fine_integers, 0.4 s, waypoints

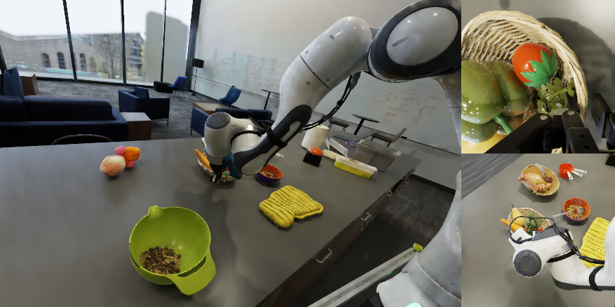R 605 247 43, 39 -32 -86, -67 54 -51, 20. Camera 25 572 476, 77 -47 -42, -43 -88 21
60518,24659,4318,-12266,25531,-7043,1992

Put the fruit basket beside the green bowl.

60453,24628,4722,-12249,25542,-7065,0
